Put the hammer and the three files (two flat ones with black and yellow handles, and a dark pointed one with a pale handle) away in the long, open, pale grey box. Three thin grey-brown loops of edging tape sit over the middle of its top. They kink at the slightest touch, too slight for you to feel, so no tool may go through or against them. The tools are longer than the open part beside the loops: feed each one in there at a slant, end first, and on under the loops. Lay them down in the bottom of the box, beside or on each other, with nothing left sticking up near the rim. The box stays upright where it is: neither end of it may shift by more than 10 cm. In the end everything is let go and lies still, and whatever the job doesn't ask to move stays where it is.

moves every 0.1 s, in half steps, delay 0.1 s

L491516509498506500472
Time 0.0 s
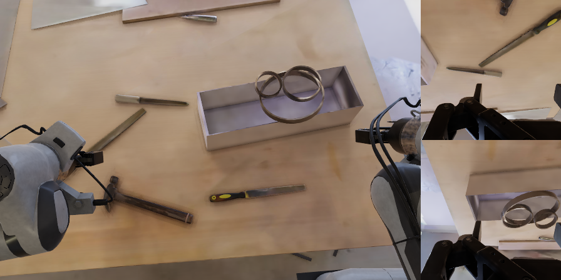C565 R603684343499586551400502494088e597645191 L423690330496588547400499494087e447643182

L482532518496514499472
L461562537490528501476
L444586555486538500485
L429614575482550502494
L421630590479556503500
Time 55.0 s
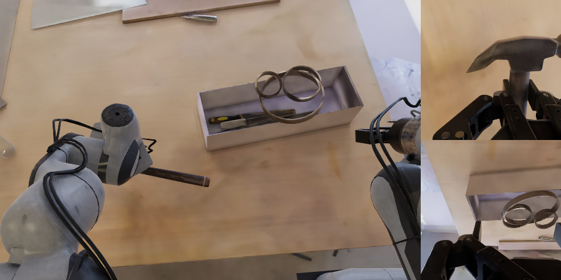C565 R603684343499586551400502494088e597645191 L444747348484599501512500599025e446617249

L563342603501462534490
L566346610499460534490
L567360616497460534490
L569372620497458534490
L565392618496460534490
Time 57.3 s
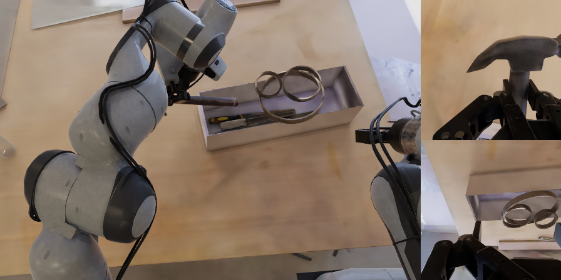C565 R603684343499586551400502494088e597645191 L473717384454587482469503595025e456634290

L554550535511496510490
L555544540511496510490
L557538542513496508490
L563530545513496508490
L567524545513496506490
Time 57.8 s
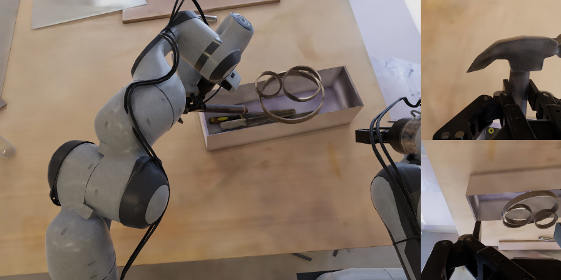C565 R603684343499586551400502494088e597645191 L484733387453587483469502595025e461641297

L571518546513496506490
L575514546516496504490
L575510546516496504490
L577508547516496502490
L575506546516496502490
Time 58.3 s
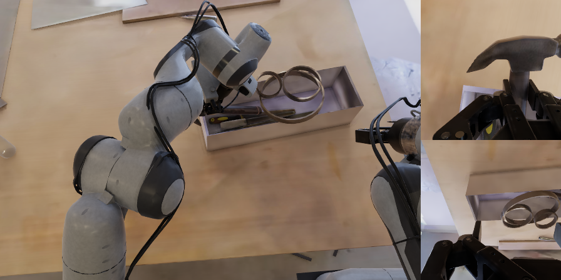C565 R603684343499586551400502494088e597645191 L498743391454588486469499595025e467650303

L574504548516496500490
L574502548516496498490
L575502546514496498490
L571506544517496492490
L567510541518496486490
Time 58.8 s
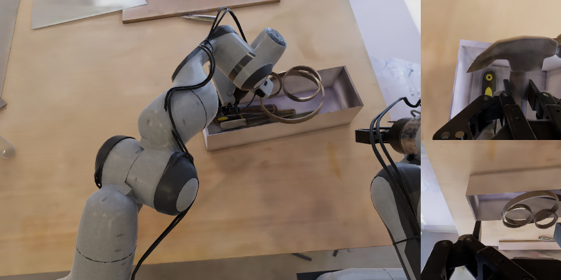C565 R603684343499586551400502494088e597645191 L512751396459591490470497595025e472658307

L552514535519496480490
L539516525517496476490
L524518515516496472490
L512518504514494470490
L501522494514494470490
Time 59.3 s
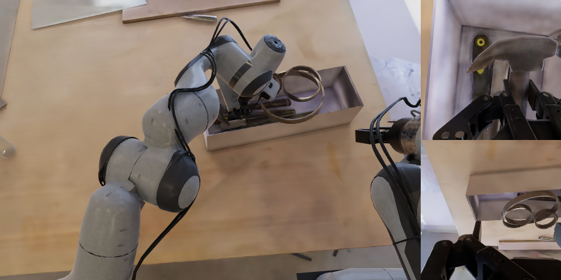C565 R603684343499586551400502494088e597645191 L521762402474597499470493595025e471661309

L492520487514496472490
L487520480511496475490
L483520476511496479490
L485512476508498483490
L487506480508498487490
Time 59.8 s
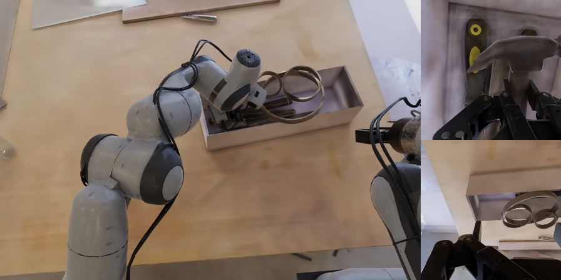C565 R603684343499586551400502494088e597645191 L519775402491600505468493595025e463659310

L490492483505498491490
L500500500500500500490
L500500500
hold
hold
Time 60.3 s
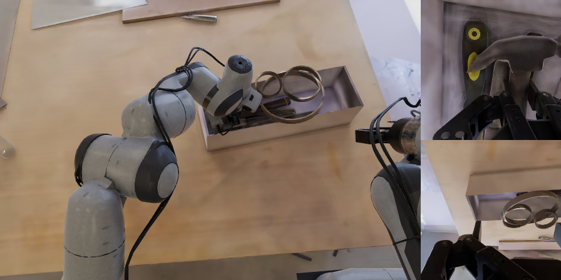C565 R603684343499586551400502494088e597645191 L519776403494600506468492594025e461658310

hold
hold
hold
hold
hold
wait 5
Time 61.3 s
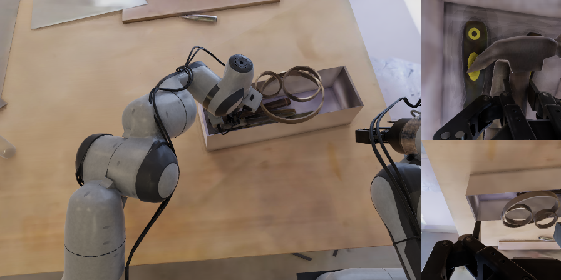C565 R603684343499586551400502494088e597645191 L519776403493600505468493595024e462658311

hold
hold
L500500500500500500514
L500498500500500500511
L500498500500500500511
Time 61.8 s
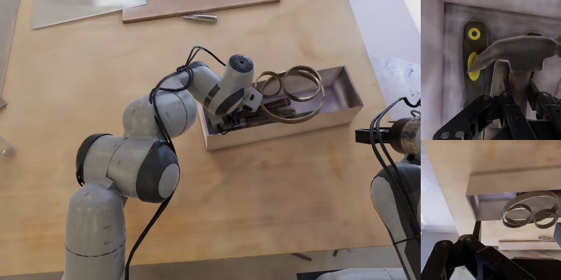C565 R603684343499586551400502494088e597645191 L518776403493600505468493595031e462658311

hold
L496480499
L492464499
L489424494501500494500
L485388490499500490500
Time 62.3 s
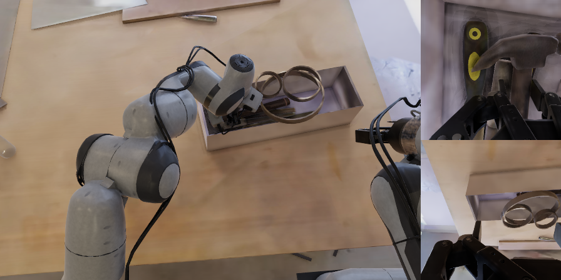C565 R603684343499586551400502494088e597645191 L519775403493600505468493595035e461656309

L480344483498500486500
L473318472496500481500
L456314468496502483500
L438322464496502485500
L419354469497502492500
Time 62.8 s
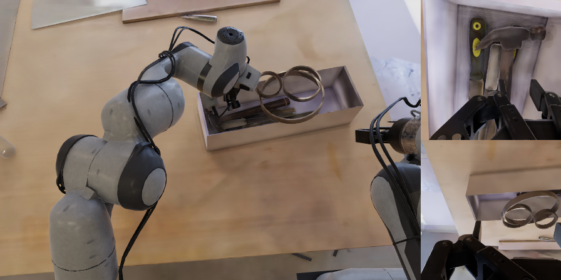C565 R603684343499586551400502494088e597645191 L517746404505600503468499595035e456646303

L406384475
L410416480
L418436483
L434454481
L448464481
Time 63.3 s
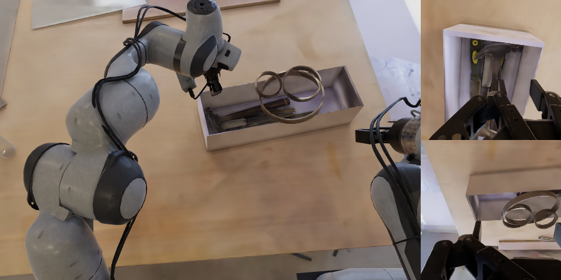C565 R603684343499586551400502494088e597645191 L503728404507600502468500595035e450637296

L466478479
L479486479
L485492478
L487496480
L487496480
